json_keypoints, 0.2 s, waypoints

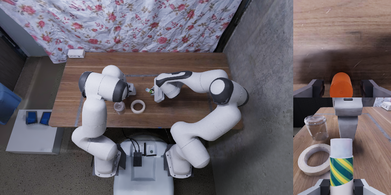R 438 -62 107, 0 71 -70, 100 0 0, 26. L 453 165 22, 0 0 -100, 0 -100 0, 46. Camera -198 -36 1257, 46 1 -89, 1 -100 -1
{"right": {"points": [437.4, -146.8, 191.2, 414.9, -61.6, 106.6, 460.8, -61.7, 106.8]}, "left": {"points": [453.0, 164.9, 141.7, 452.5, 132.1, 21.7, 452.5, 198.4, 21.8]}}

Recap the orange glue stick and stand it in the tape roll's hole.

{"right": {"points": [437.5, -146.8, 191.2, 420.2, -61.6, 106.6, 455.6, -61.6, 106.8]}, "left": {"points": [454.1, 164.4, 140.7, 453.8, 137.3, 20.7, 453.7, 191.6, 20.7]}}
